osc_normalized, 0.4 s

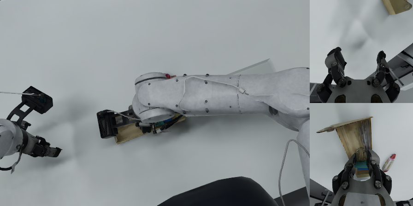R 407 -8 34, 3 17 -98, 99 -15 0, 30. L 422 248 127, -3 -25 -97, -76 -63 18, 95. Camera 196 28 1259, 19 -7 -98, -35 -94 0

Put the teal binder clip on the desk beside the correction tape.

[-0.003, 0.006, -0.056, 0.000, 0.000, 0.000, 0.51, 0.000, 0.000, 0.000, 0.000, 0.000, 0.000, -0.59]
